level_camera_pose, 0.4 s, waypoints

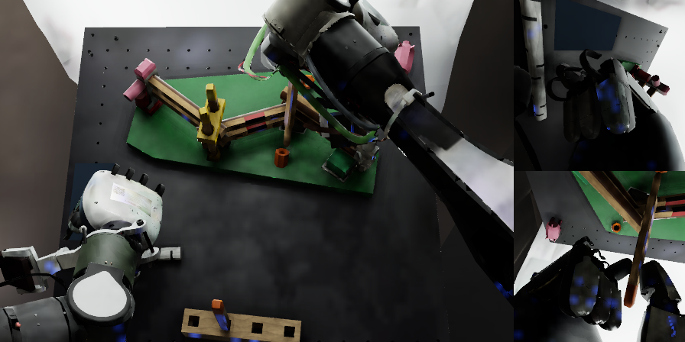R 26 716 432, -61 64 46, -79 -43 -44, 9, tips 41 88 63, 42 53 68, 23 74 2, 36 73 -13, 47 71 -29. L -203 825 227, 1 100 -8, -3 8 100, 27, tips 35 -98 76, 32 -43 79, 25 -73 17, 41 -70 5, 56 -67 -8. Camera 854, -3 93 37, 100 3 0
R507679358439564546421457456009t500500500i500500500m500500500r500500500l500500500 L449706307501600492497508600027t500500500i500500500m500500500r500500500l500500500

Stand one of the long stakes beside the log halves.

R506680359441566547420457459000 L449707307501600492497508600023t500499500i500501500
